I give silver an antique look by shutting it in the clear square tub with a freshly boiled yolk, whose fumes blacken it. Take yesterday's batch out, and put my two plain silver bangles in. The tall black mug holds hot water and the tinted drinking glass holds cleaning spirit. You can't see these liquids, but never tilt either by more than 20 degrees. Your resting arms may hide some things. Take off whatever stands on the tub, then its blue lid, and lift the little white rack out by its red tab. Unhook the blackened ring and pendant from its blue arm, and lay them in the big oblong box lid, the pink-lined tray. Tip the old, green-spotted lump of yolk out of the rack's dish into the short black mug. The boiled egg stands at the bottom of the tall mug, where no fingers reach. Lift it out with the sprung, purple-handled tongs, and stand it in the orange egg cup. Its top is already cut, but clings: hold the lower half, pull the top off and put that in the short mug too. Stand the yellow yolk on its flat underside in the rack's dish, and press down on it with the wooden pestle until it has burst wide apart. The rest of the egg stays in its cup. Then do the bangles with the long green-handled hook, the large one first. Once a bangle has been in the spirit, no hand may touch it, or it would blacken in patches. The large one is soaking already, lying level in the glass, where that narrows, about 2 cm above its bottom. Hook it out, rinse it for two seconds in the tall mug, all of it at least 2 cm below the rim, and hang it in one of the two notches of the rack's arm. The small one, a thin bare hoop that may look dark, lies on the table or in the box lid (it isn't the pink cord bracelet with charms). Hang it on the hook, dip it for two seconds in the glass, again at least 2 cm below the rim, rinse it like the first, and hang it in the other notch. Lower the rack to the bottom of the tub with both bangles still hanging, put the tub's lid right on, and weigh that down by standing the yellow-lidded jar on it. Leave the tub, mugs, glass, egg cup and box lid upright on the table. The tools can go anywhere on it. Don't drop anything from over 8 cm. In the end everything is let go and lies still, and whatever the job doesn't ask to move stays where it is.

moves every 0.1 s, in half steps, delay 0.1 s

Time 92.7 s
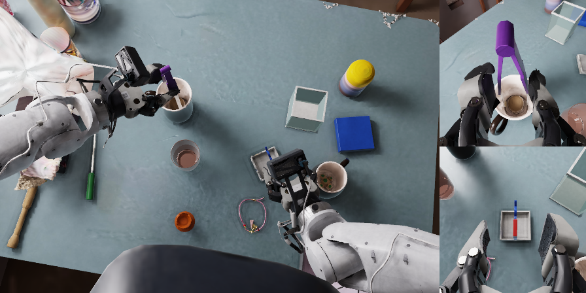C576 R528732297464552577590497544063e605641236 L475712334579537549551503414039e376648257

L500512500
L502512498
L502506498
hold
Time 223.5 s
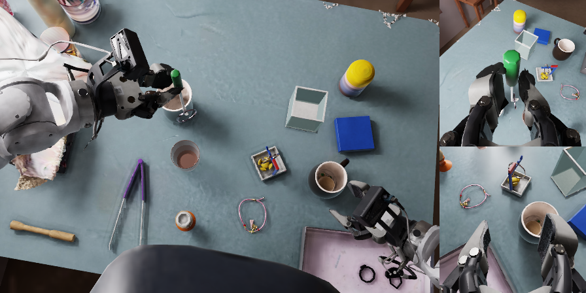C576 R557724277430548552558497581061e620640184 L482674322583540538543497410015e367641247

L504480536500488498490
L501486528500490500490
L502490520
L502488516500496500490
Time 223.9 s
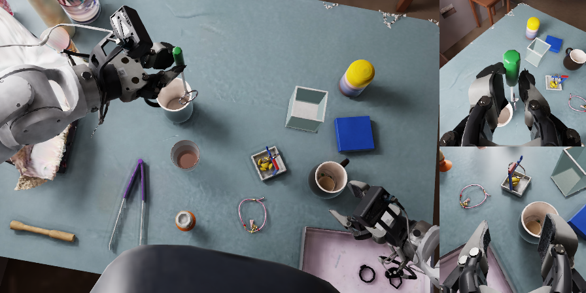C576 R557724277430548552558497581061e620640184 L483671328581540544549497413015e369643249

L500490516500494500490
L500490516
L501492514500496500490
L501492514
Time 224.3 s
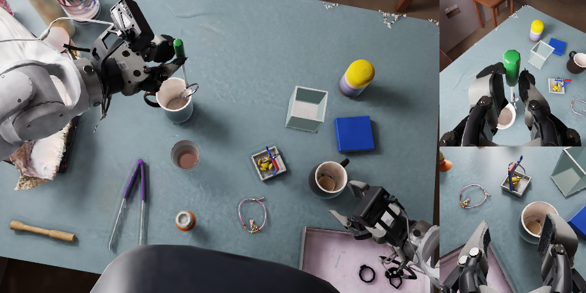C576 R557724277430548552558497581061e620640184 L483670331579540546551497414015e370643250

L501492512500496500490
L499492510
L499492508
L501494506
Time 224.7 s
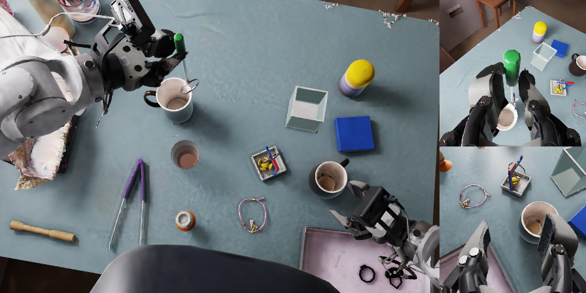C576 R557724277430548552558497581061e620640184 L483669333579540547553497415015e370643251

L500496504
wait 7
L498502500
L496504500
L488512501
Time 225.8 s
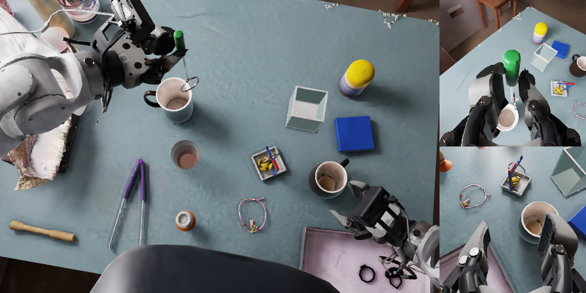C576 R557724277430548552558497581061e620640184 L483669333579540547552497415015e370643251

L480518504
L472532505
L466540505
L466552505
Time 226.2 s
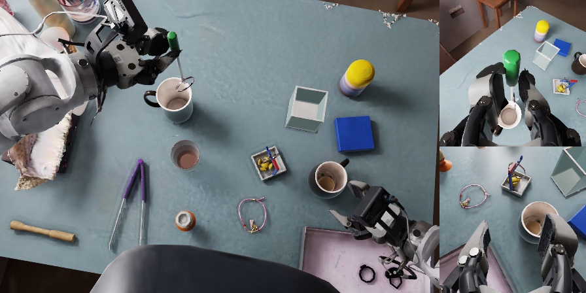C576 R557724277430548552558497581061e620640184 L479673334579539547552497415015e369644250

L468558505
L476566502
L480572500
L490574497
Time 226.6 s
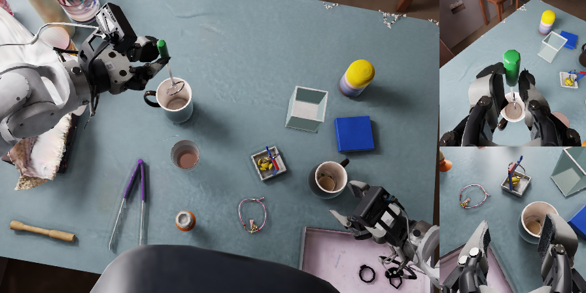C576 R557724277430548552558497581061e620640184 L475682335579539548553498415015e369645248

L496574496
L498568496e510534499
L498560496e510534497
L500544498
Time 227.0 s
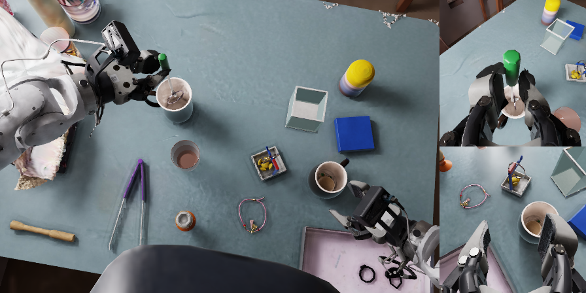C576 R557724277430548552558497581061e620640184 L474695335579540547553498415015e370650248

L500532498
L500518498
L500514498
L500508498
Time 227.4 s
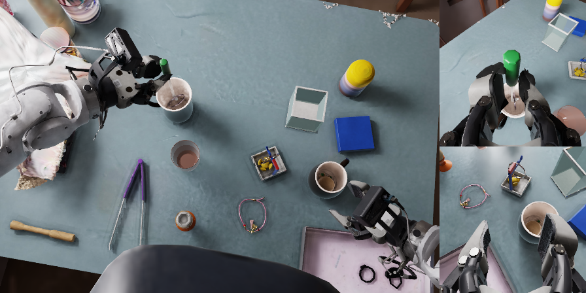C576 R557724277430548552558497581061e620640184 L474700335578540547553497415015e371653248

L500506498
L500504496
L500504496
L500504498
L500504498
L500504498
L502502496
L502502496
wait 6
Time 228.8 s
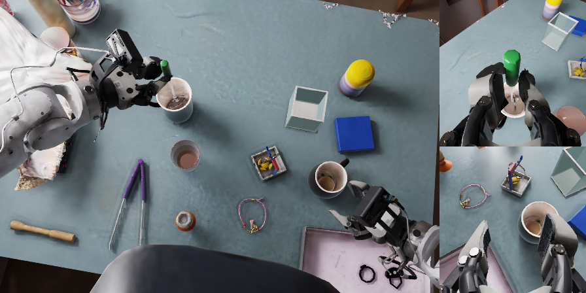C576 R557724277430548552558497581061e620640184 L474701335579540547553497415015e372653248

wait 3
L500496500
L500492500
L500478502
L500462504
L500440504
L502430502
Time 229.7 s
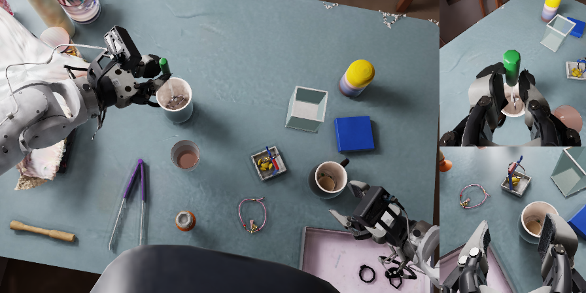C576 R557724277430548552558497581061e620640184 L474697334578541547553496415015e371651248

L508422499
L514420497
L533428487502506498490
L546440479502508498490
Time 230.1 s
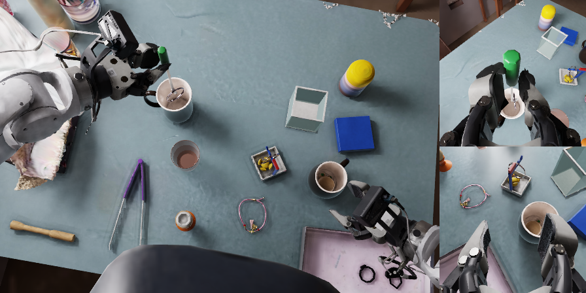C576 R557724277430548552558497581061e620640184 L475683333579541547552496415015e369647248

L559464472502510500490
L567480467502512500490e520526518
L554490474500510500490e520528514
L552508475500510498490
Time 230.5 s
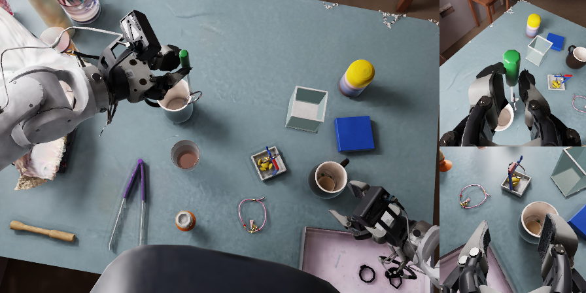C576 R557724277430548552558497581061e620640184 L488677327582540541546497411015e372649251

L552522475500512498490
L546524475498510498490
L533528485500508500490
L525530489500508500490
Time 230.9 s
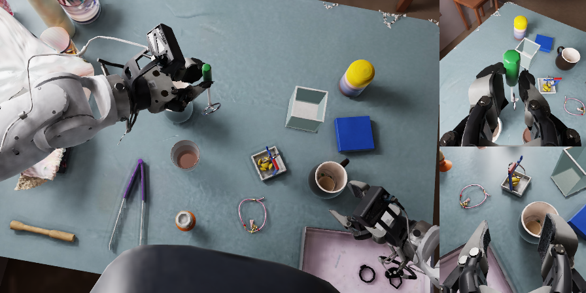C576 R557724277430548552558497581061e620640184 L496681323585539536540497408015e375654253

L521532488498508500490
L515524492
L510514497
L506512497500502500490
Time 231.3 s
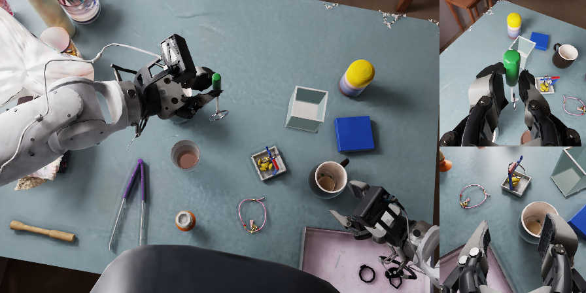C576 R557724277430548552558497581061e620640184 L499686321586540532536497407015e378656255

L504514500
L506516497500504500490
L506514497
L504512500
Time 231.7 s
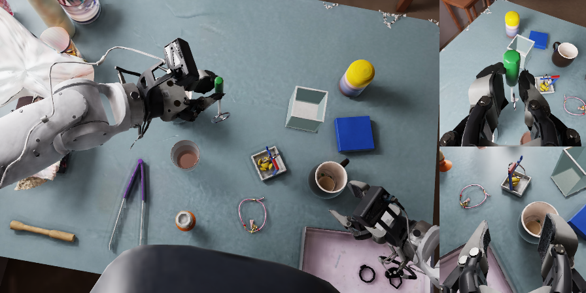C576 R557724277430548552558497581061e620640184 L500688320586540531535497406015e378657255

L504510498
L504510498
L504510500498502500490
L502506500
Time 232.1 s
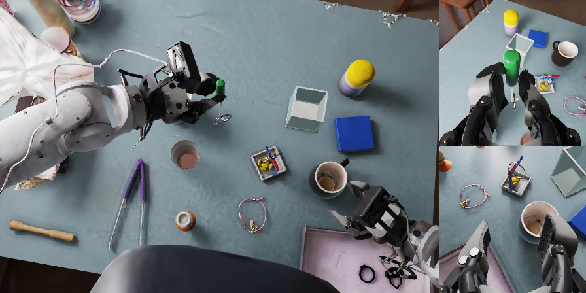C576 R557724277430548552558497581061e620640184 L501690320587540530534497406015e379658255

hold
hold
hold
L519506494
L539512488
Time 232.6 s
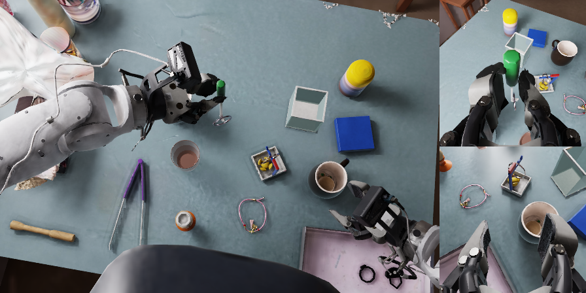C576 R557724277430548552558497581061e620640184 L502691320587540530534497406015e381659256

L554518482
L558520480
L560522478
L558522478
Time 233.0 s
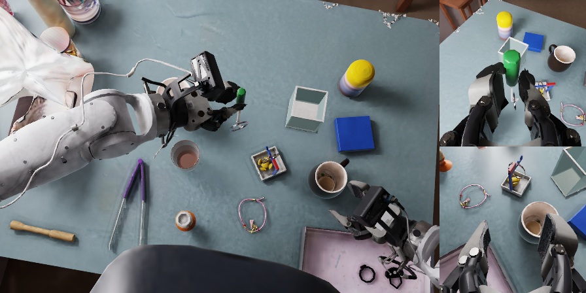C576 R557724277430548552558497581061e620640184 L513694316587540530534497406015e387663259

L558522480
L558522480e543538504
L545516471e532534497
L533508465
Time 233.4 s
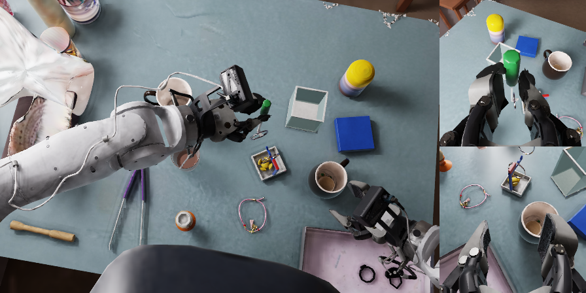C576 R557724277430548552558497581061e620640184 L524698312587540530534497406015e393669260

L523502466
L521502466
L518506478
L517508488
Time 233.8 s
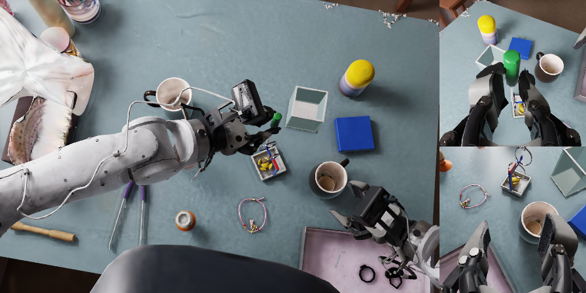C576 R557724277430548552558497581061e620640184 L528698306587540530534497406015e396671260

L512512497
L508518503
L504522504
L502524500
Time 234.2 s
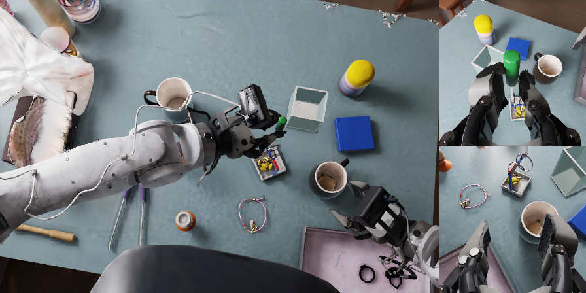C576 R557724277430548552558497581061e620640184 L530701306587540530534497406015e397673260

L500528498
L500530496
L496530502
L495526507
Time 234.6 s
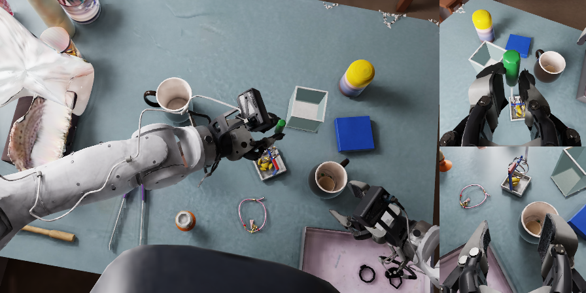C576 R557724277430548552558497581061e620640184 L529706306587540529534497406015e398674259

L495518507
L495510509
L497504510
L497502512e504506496
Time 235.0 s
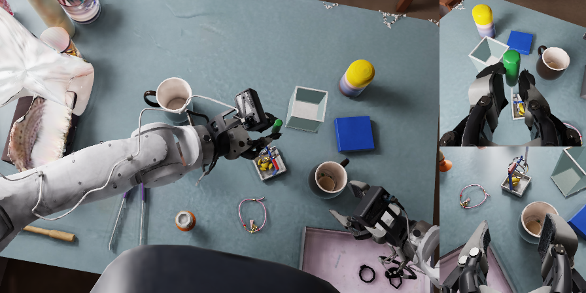C576 R557724277430548552558497581061e620640184 L528709308587540529534496406015e398674259

L497496514e504506496
L495500513
L495502513
L499502506
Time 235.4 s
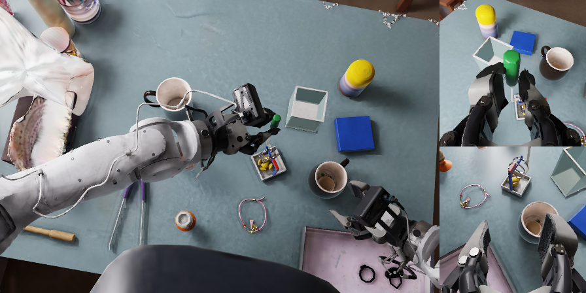C576 R557724277430548552558497581061e620640184 L528709310587540529533497406015e399675258

L500498504
L502496502
L500496502
hold
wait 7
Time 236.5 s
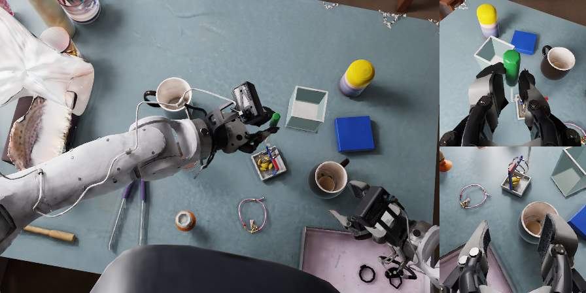C576 R557724277430548552558497581061e620640184 L528708310587540530534496406015e399674259

L498484522498500500490
L495468545496500502490
L463452554483496510490
L434448545471496515490
L423456532473496515490
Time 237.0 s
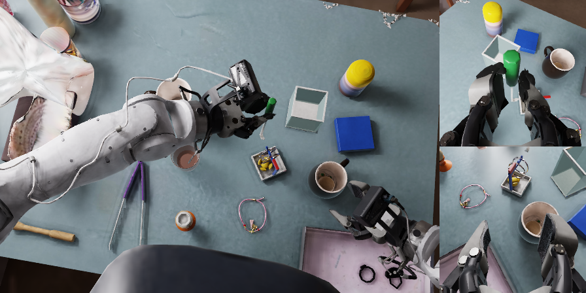C576 R557724277430548552558497581061e620640184 L521701318584549524535485407015e397670261

L426472520477496512490
L437488508479496512490e473486491
L432494507479494512490e475490489
L430496499477494512490
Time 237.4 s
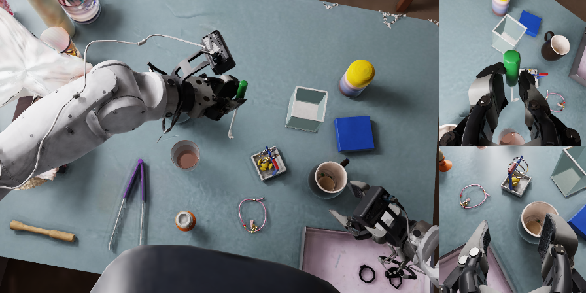C576 R557724277430548552558497581061e620640184 L508698321578560517539474412015e390664262

L428502499479494514490
L430498499481494512490
L427500495479494514490
L427502495479492514490
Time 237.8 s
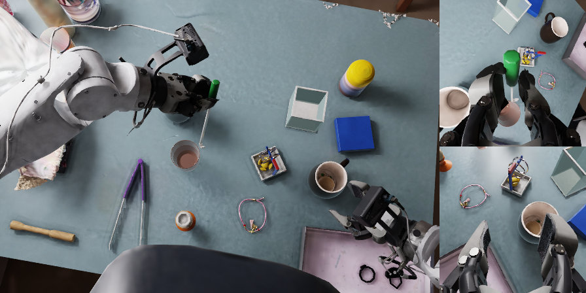C576 R557724277430548552558497581061e620640184 L495698320573568511545465418015e385660260

L429500493479492514490
L426500487480492516490
L429500489482492516490e480490486
L430500485482492516490e480492484
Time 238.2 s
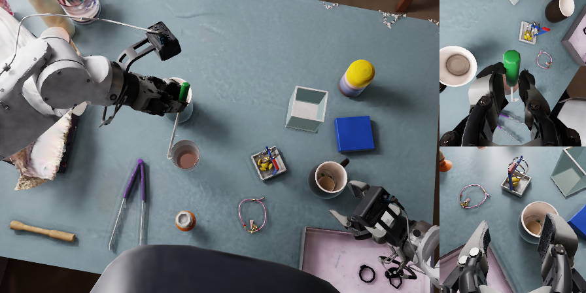C576 R557724277430548552558497581061e620640184 L479699318563577502554458427015e380655257

L432502479479490514490
L431504477480490516490
L431508475480490518490
L431508475482490518490
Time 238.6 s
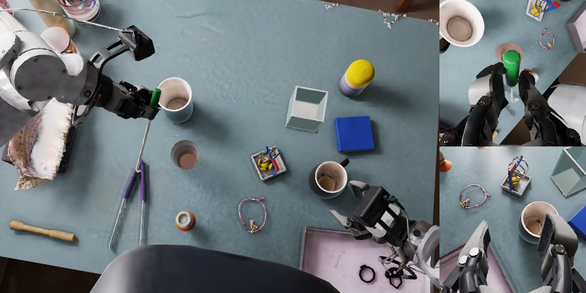C576 R557724277430548552558497581061e620640184 L465700314555584494563455437015e376653254

L439510478484490516490
L443522476482490518490
L441532472480488522490e487474495
L452530479484490518490e490474497
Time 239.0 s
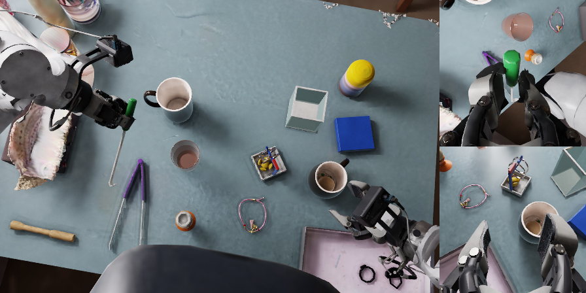C576 R557724277430548552558497581061e620640184 L453704309544589487573456448015e373649252

L456538482486490520490
L458550478482486524490
L466546479484488520490
L472550483486490518490
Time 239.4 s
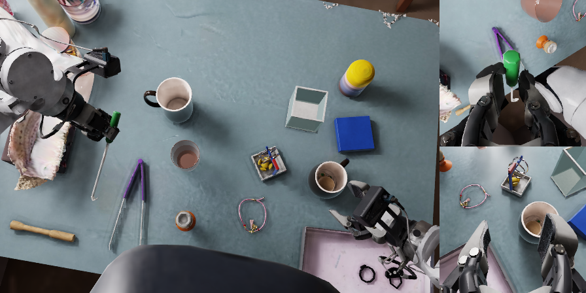C576 R557724277430548552558497581061e620640184 L445713306533592481583462459015e372647252

L470562481486488522490e509498513
L474564479484490520490e510496515
L478562482486490520490
L480566486488488521490
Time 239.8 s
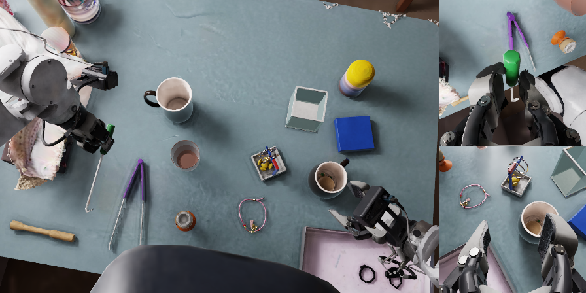C576 R557724277430548552558497581061e620640184 L440725303522594474590470469015e374648255

L480570482486488522490
L480574478484488522490
L478574480486488522490e529512525
L480572478486490522490e531510525
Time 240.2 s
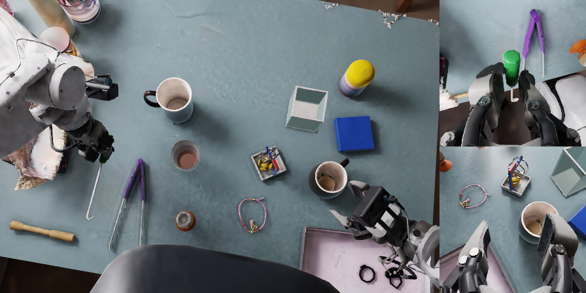C576 R557724277430548552558497581061e620640184 L436739300511594467596481479015e379652258

L480564486488490519490
L485556489491492515490
L487548489493494511490
L489540489493496509490
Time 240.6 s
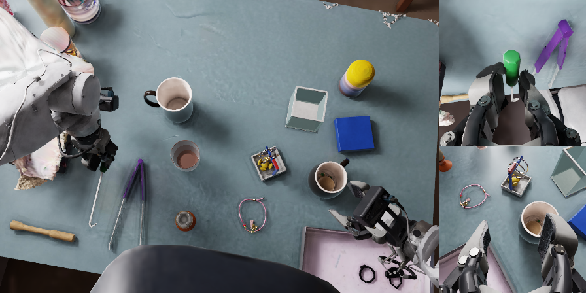C576 R557724277430548552558497581061e620640184 L433750298503592462598490485015e384654262

L491530491495496509490e518498516
L493526493497498506490e514492517
L494520501
L496516500
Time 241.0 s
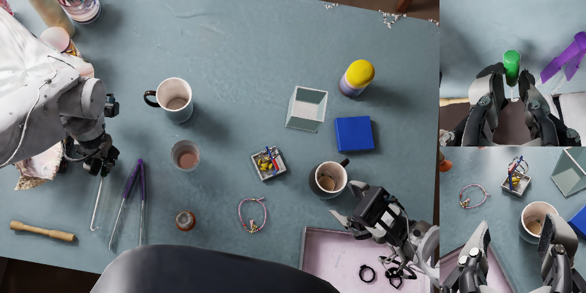C576 R557724277430548552558497581061e620640184 L432756297501592460599493487015e387655264

L498514498
L498516496
L499516494
L499516494e509492511
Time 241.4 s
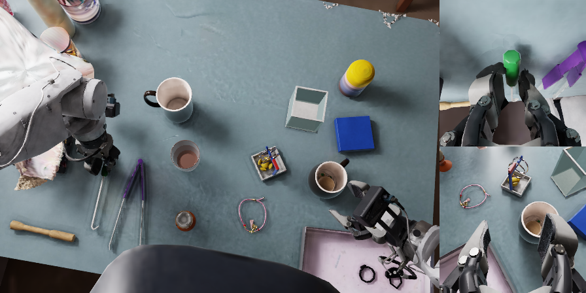C576 R557724277430548552558497581061e620640184 L432758298501592460599494487015e388655265

L499512494e507488511
L494504501
L496500502
hold
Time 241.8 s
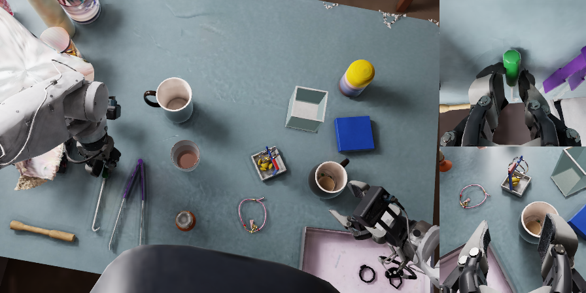C576 R557724277430548552558497581061e620640184 L432759297501592460599494487015e389654266

hold
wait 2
L500502498500498500525
L500500498500498500525
L500500500500500500520
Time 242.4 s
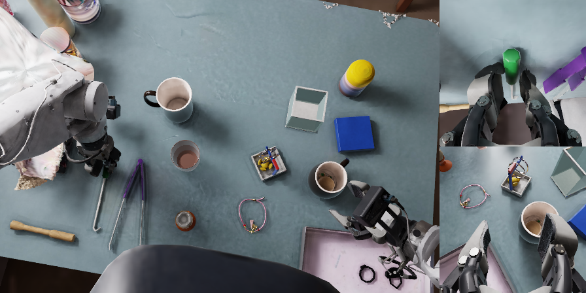C576 R557724277430548552558497581061e620640184 L432759297501592460599494487025e389654266

L500500500500500500505
hold
hold
hold
R483502514491506491465 L502474500
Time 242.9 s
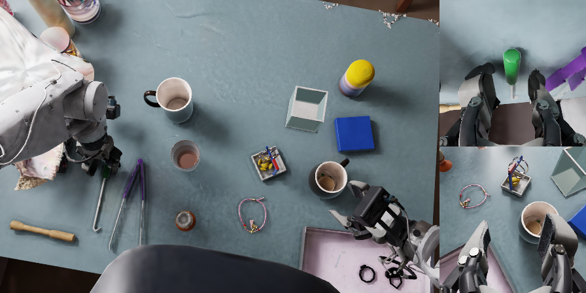C576 R557724277430548552558497581061e620641185 L432759297501592460599493487038e388653265

R468506525480514482465 L506448499504502498500
R449498533476516480475 L525444510517510488500
R447496532474516481493 L539454512526514481500
R445496534474516481500 L547464509528516479500
